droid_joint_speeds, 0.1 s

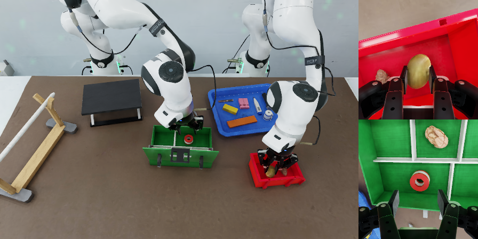R joints 18 27 19 -98 1 127 42, 517 21 72, -7 18 -98, -9 -98 -17, 60. L joints -31 23 18 -114 -13 150 10, 663 324 35, 23 -3 -97, -17 -99 -1, 32. Camera 1034 -25 847, -60 1 -80, 1 100 1

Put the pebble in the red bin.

[0.00, 0.00, 0.00, 0.00, 0.00, 0.00, 0.00, 0.31, 0.00, 0.00, 0.00, 0.00, 0.00, 0.00, 0.00, 1.00]
